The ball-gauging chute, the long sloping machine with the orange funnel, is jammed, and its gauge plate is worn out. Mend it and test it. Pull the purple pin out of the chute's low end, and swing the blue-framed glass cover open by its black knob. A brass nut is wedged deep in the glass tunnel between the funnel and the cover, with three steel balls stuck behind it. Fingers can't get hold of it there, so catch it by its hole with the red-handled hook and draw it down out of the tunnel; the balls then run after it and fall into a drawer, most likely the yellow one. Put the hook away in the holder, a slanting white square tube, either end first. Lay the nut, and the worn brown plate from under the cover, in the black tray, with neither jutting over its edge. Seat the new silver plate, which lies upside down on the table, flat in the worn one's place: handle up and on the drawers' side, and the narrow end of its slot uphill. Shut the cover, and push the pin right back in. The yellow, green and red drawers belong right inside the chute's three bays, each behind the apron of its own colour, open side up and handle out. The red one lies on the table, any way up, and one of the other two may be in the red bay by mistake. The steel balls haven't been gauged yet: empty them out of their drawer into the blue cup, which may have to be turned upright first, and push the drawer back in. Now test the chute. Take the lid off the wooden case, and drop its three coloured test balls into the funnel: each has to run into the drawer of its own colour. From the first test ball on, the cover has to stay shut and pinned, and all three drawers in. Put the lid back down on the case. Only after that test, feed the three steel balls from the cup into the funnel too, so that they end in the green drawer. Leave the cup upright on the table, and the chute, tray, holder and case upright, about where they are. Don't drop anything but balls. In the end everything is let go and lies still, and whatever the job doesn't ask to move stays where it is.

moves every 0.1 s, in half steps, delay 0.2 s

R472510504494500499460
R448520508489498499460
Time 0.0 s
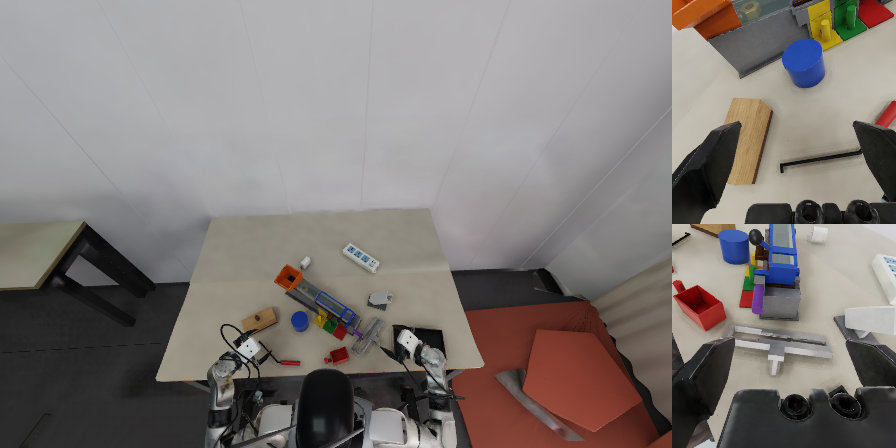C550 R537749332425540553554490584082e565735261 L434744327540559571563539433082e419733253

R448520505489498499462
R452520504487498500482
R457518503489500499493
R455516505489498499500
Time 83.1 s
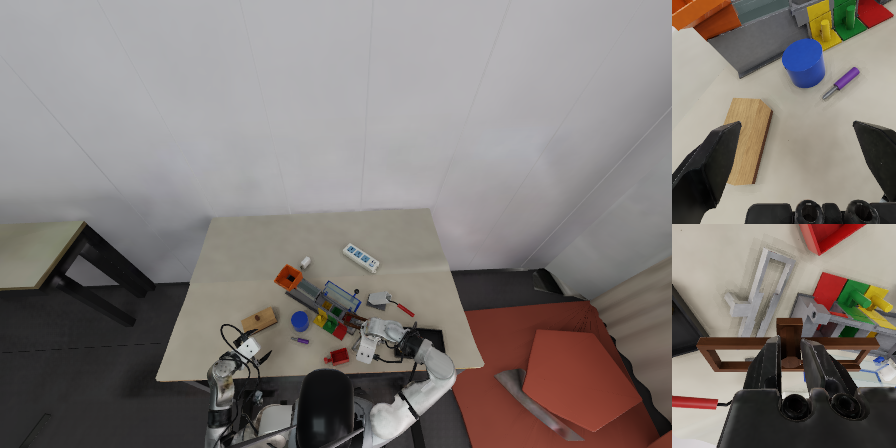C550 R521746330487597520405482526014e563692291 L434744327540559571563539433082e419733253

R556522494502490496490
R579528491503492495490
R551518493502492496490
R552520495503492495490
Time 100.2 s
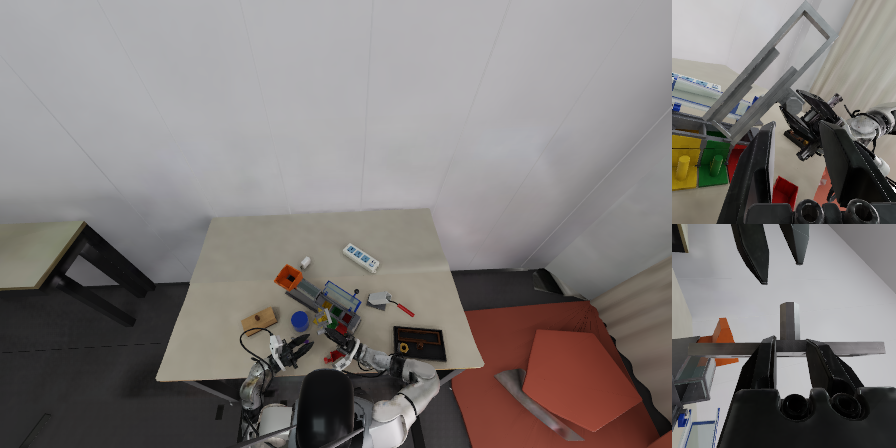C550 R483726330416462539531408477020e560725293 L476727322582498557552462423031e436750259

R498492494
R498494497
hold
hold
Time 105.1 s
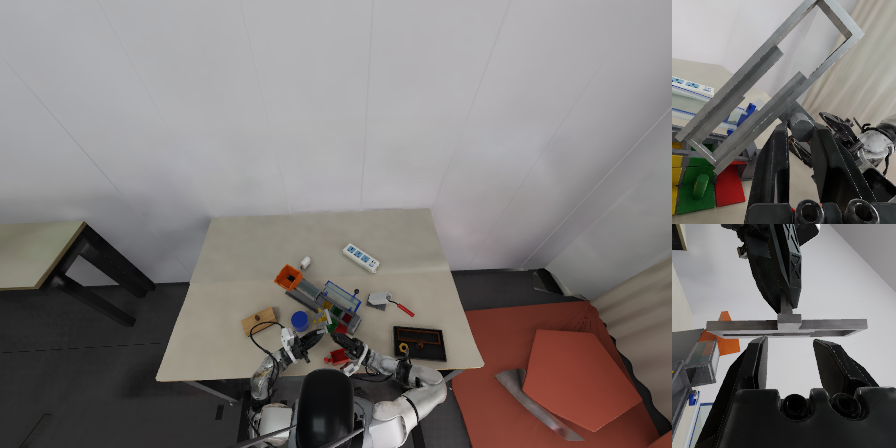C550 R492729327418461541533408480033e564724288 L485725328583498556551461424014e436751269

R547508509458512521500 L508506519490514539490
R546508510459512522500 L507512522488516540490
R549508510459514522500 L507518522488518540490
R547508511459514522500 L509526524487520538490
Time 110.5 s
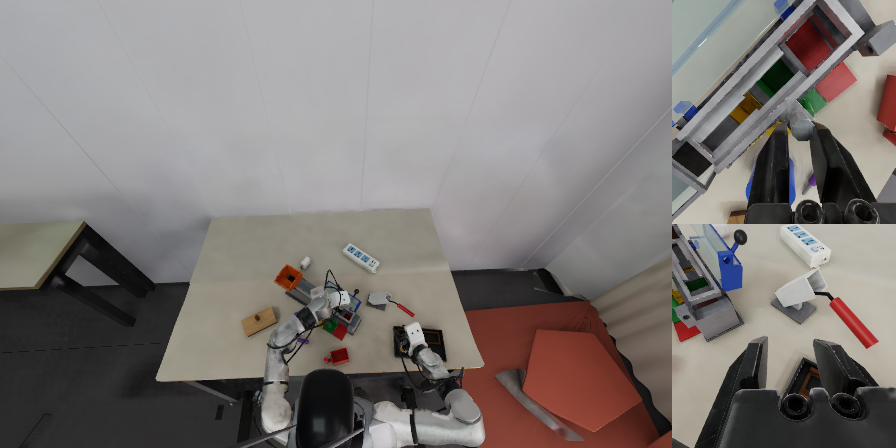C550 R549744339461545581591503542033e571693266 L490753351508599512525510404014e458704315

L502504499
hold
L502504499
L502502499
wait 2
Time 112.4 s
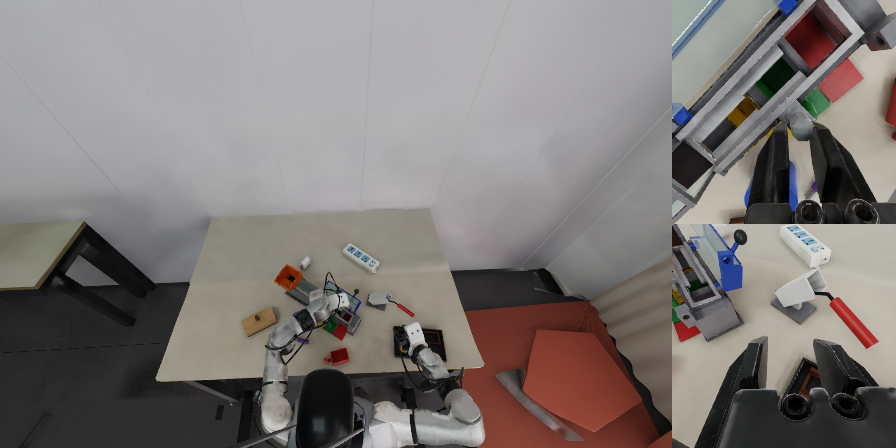C550 R549744339461545581591503542033e571693266 L489757351509599514523512403014e455707315

L497508500512500493490
L500504500506500498490
hold
hold
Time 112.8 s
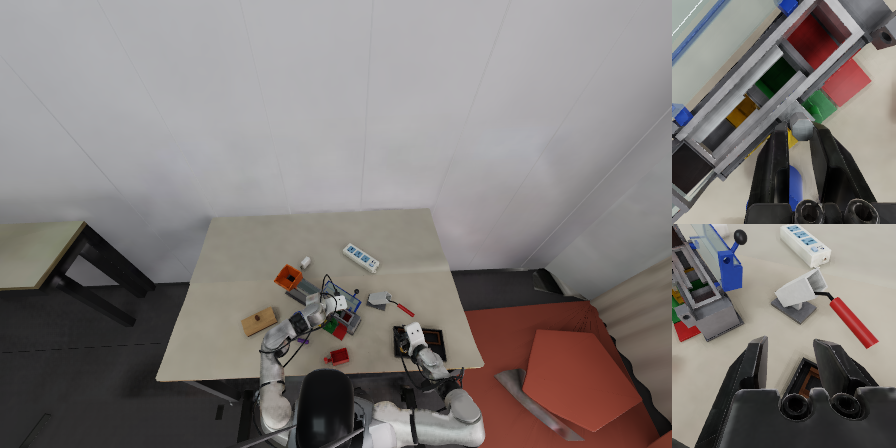C550 R549744339461545581591503542033e571693266 L489758351513597520522517404014e451709314

hold
L499502498500498500515
L499502498500498500515
L499502498500500500512
hold
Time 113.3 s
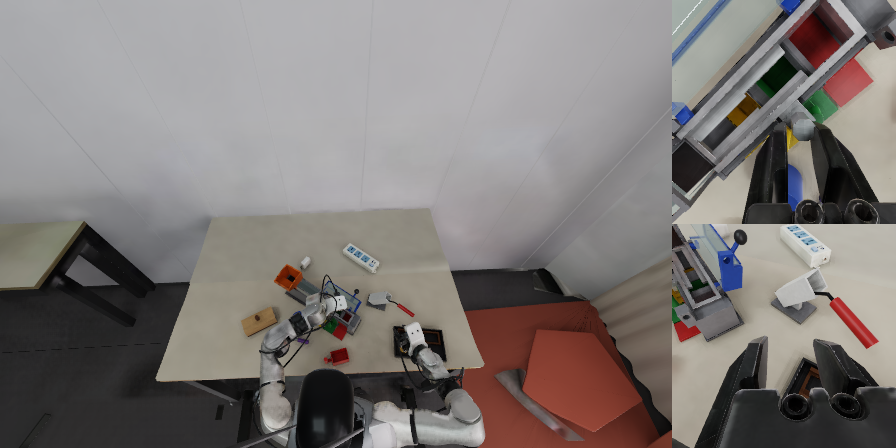C550 R549744339461545581591503542033e571693266 L488758352512597521523518404026e451709314

hold
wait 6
R480494520495498507505 L498484497
R459486542490496516505 L493470495
R457484546488496517500 L493466495
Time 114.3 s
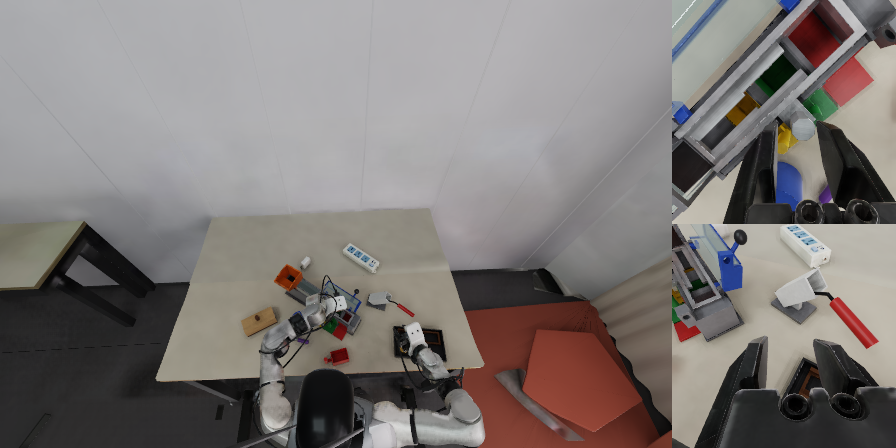C550 R548744340461545580591504542035e571694267 L489758351513597521523517404027e451709314

R458488551486498518500 L489472496502496496500
R455490553485498520500 L483478495504494492500
R450488560484496522500 L480476498507492489500
R453490560484498522500 L479482499512490486500
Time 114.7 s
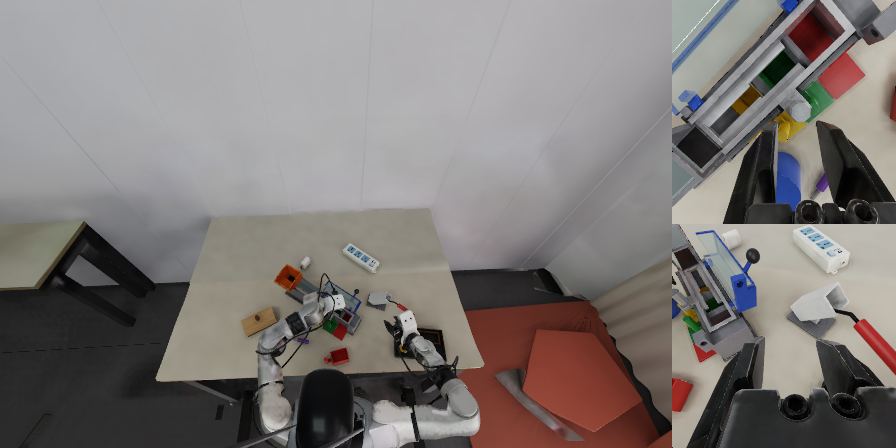C550 R539743348452546575588518545037e571698273 L486753351515596522525518405027e447707313

R451494564484498522500 L474488500514488482500
R451494561484498522500 L473490501515488480500
R453498563486498521500 L473484501517486479500
R453502563487498523500e462544568 L472484499518486478500
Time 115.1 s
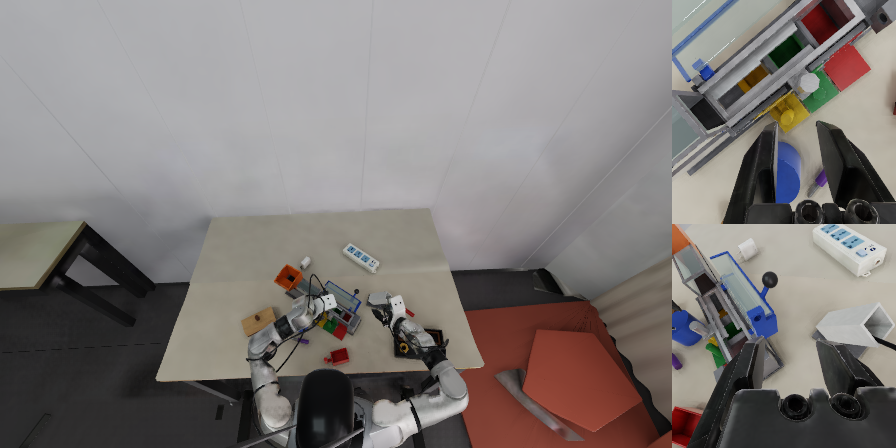C550 R529743358445547569583534544037e568705285 L481752350521593529534521408027e439710310

R451502561487496523500e457546565 L472484499518486478500
R460496556490498520500 L463480498519482475500
R470496552491500515500 L453478496521478471500
R480494533497500510500 L441476490522474470500
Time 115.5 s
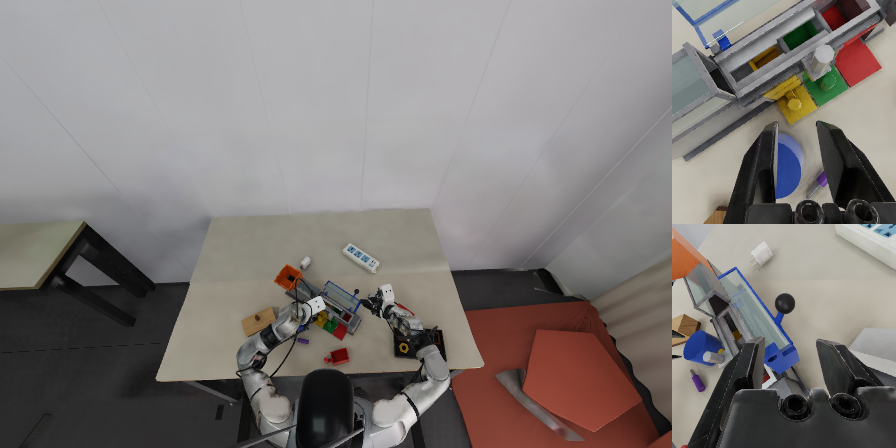C550 R520746368437545563577549541037e562711295 L475751350529587539545523414027e430717303

R492492519 L443470489524474469500
R498490507 L440466486525474467500e449522416
R492490503e494516502 L436466484524472469500e454518409
R490490503e494518502 L434464481522472470500
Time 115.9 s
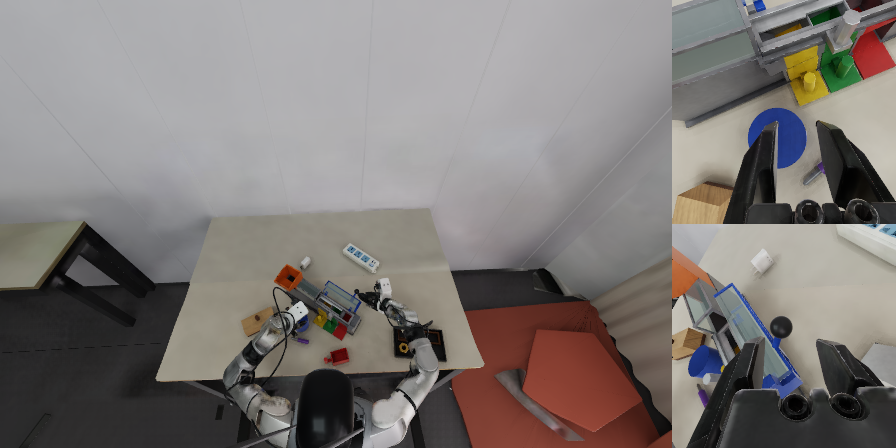C550 R519746372436544563575553539037e558713300 L463751347535578552564521426027e421724291

R492486506 L437462481522472470500
R499486506 L454466490518480481500
R498496501 L451466490518480481500
L448476482514478482500
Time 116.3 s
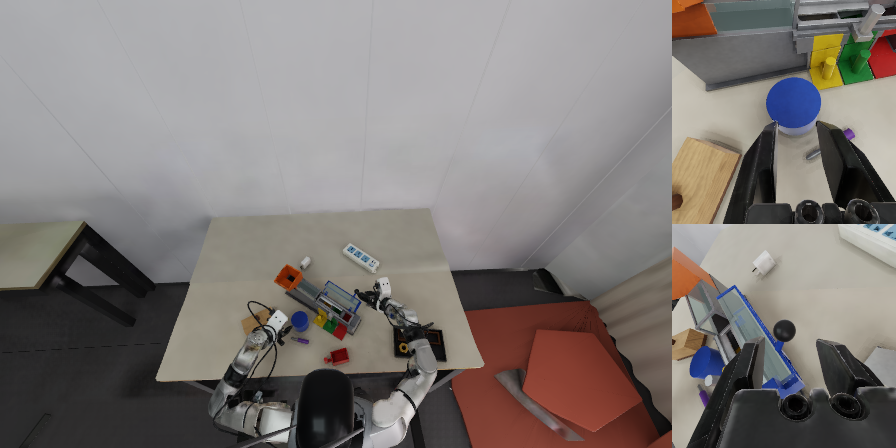C550 R518745372436544563575552540037e557715300 L451748343536568564578515440027e416727275

L451486480510480484500
L459478487510482487500
L463484486509484488500
R499504498 L464492483506484488500
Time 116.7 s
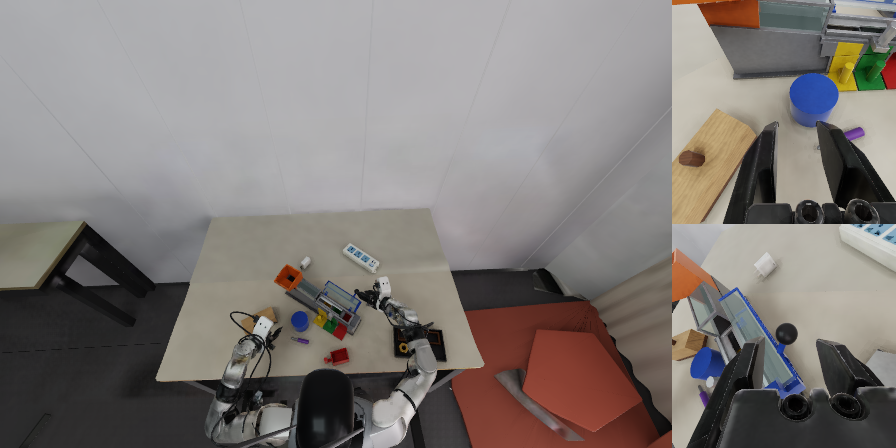C550 R518745372435543563575552541037e557715300 L443745341534560573587511451027e416730266

L470494485505488491500
Re497512500 L476494489502492493500
Re497512500 L480498490501492494500
L483500491501492494500
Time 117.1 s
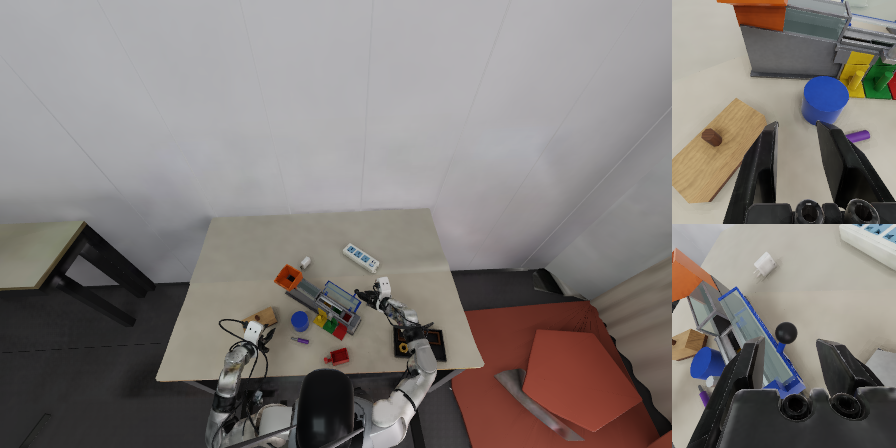C550 R518745372435543563575553540037e557715300 L438743338531555577591507459027e417732262

R503496500 L484504490501492494500
L484502490501494494500
L484502490499494496500
L488502491
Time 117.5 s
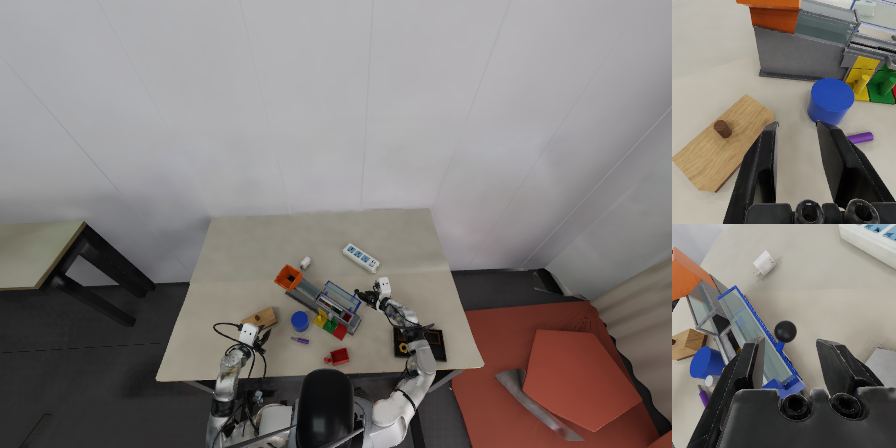C550 R518745372436544563575552540037e557716300 L435743337529553580593504463027e417733260

L495506494
L499508493
L501510494
L501510494
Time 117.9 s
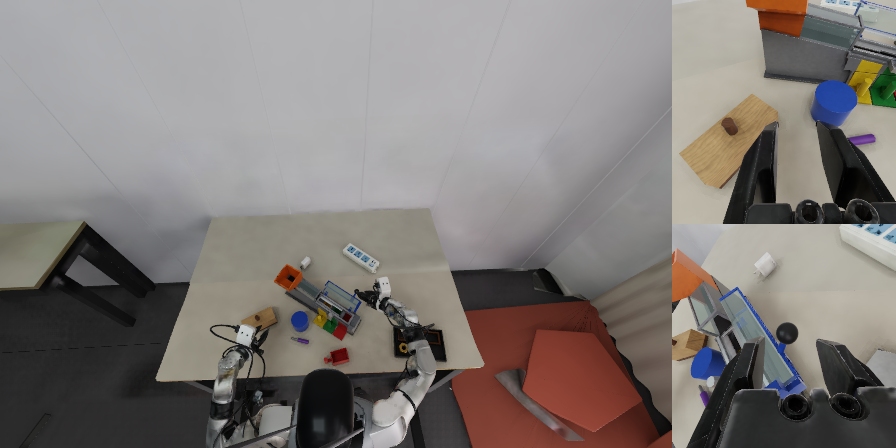C550 R518745372435543563575552541037e557716300 L433742337528552581594504465027e418733258

L501510494
L501508494
L500504497
hold
hold
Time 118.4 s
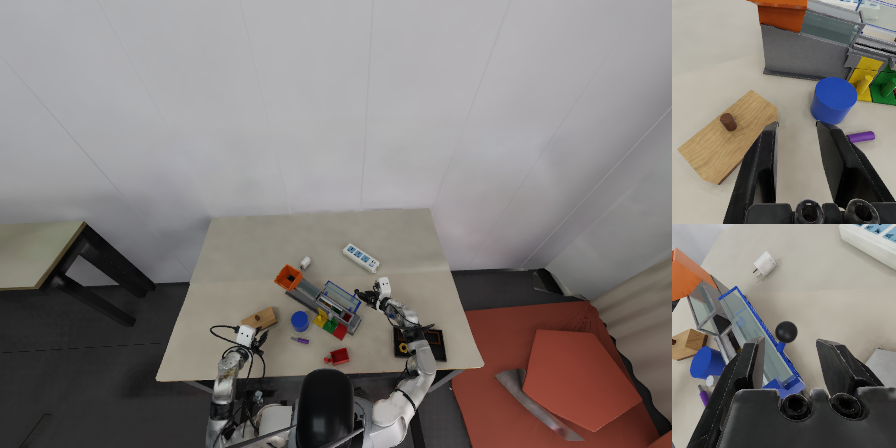C550 R518745372436543563575552540037e557717300 L433743337528553580594503465027e418733258

hold
R492506509
R484510515
R485512520
R494506515
R496504511
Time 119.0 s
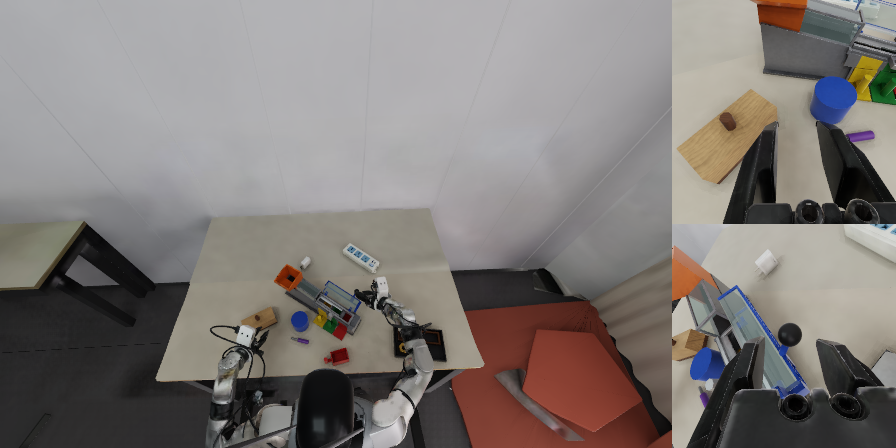C550 R515747374435543562574553540037e555717301 L433743337528553580594503465027e418733258

R493504511
R490504513
R490504513
R494504512
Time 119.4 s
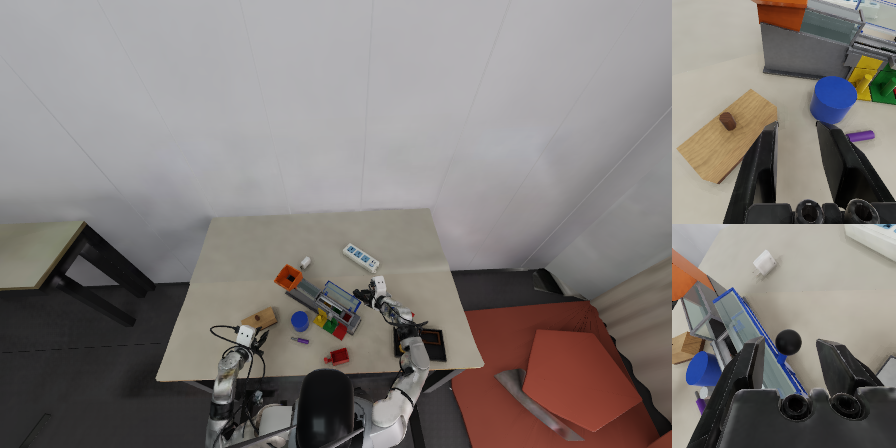C550 R514748375435544562574553540037e553718303 L433743337528553580594503465027e418733258

R495504509
R498500507
R498498504
R500496503
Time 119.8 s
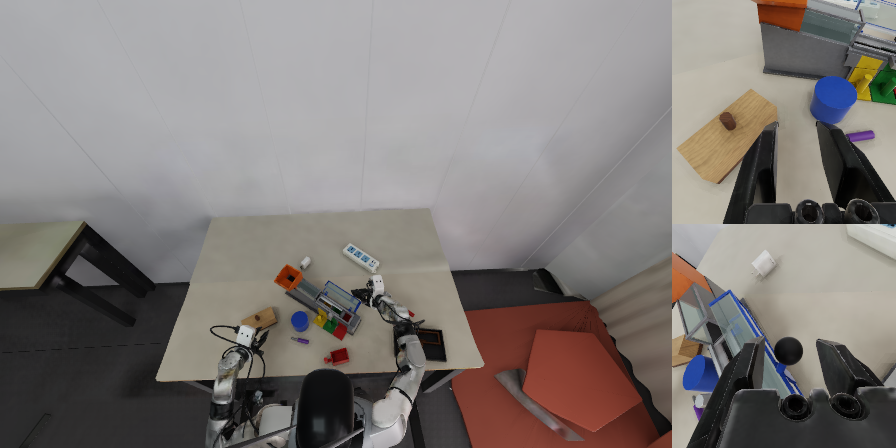C550 R513749377435544563575553540037e551718304 L433743337528553580594503465027e418733258

R500496503
R500496503
hold
hold
R500500500500498500476
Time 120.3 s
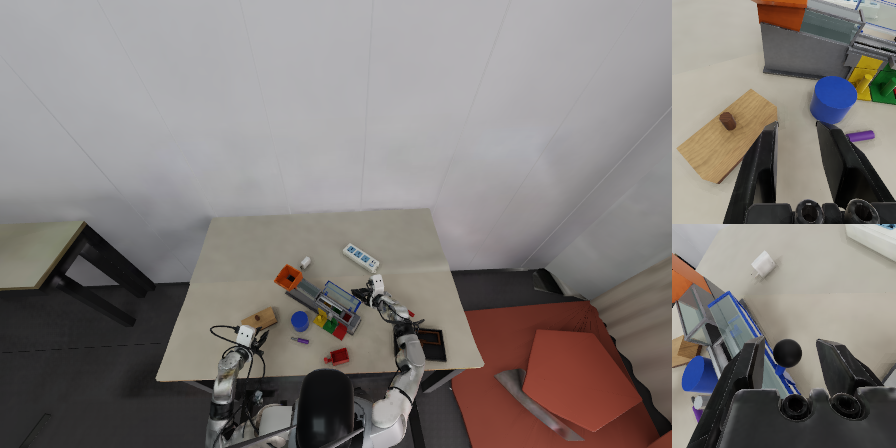C550 R513749377436544563575553540037e550718304 L433743337528553580594503465027e418733258

R500500500500498500476
R500500500499500498486
R500500500499500498494
R500500500499500498494
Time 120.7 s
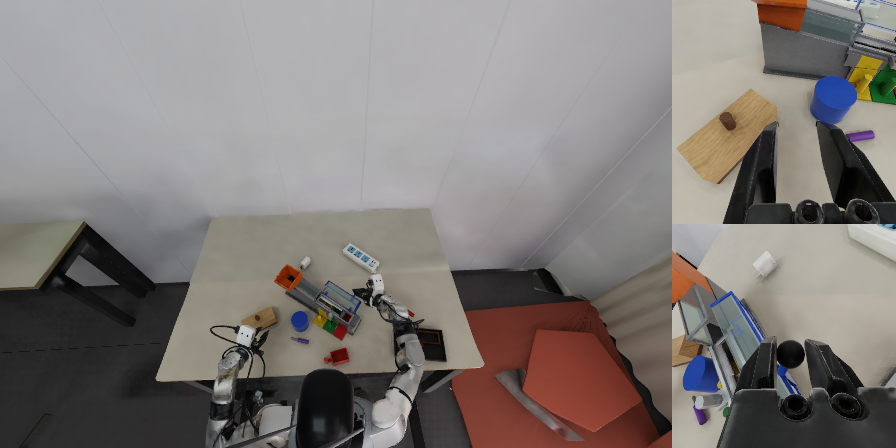C550 R513749377435543562574553541020e550717305 L433743337528553580594503465027e418733258

R500500500500500500494
R500500500500500500504
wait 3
R495488491512502493500
R491476479526506485500
R480464465535506480500
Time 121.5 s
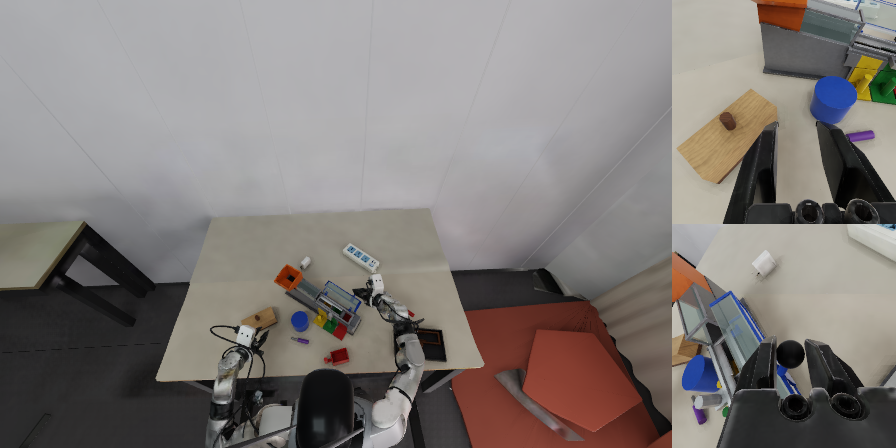C550 R513748377436544563576551541020e552718303 L433743337528553580594503465027e418733258

R478462459538506478500
R473466453540506476500
R472472451540506476500
R469480448541506475500
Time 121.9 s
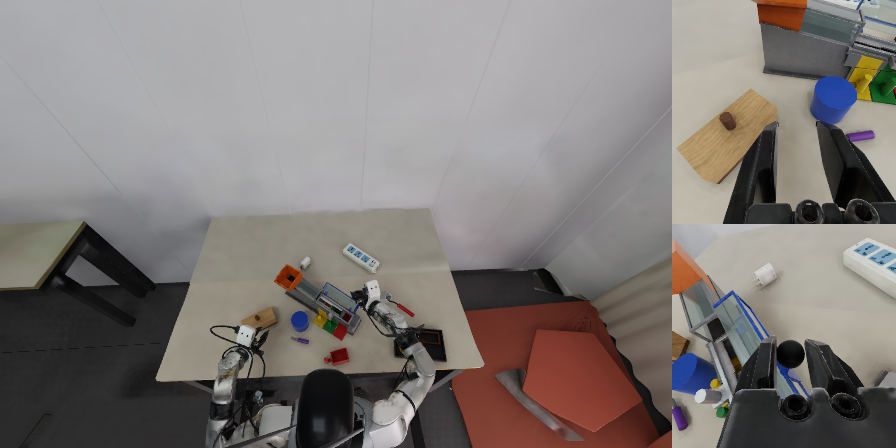C550 R510743371445537575583530547020e558721297 L433743337528553580594503465027e418733258

R468486449541506475500
R468496449543506477500
R468502449543506477500
R466512450543506477500
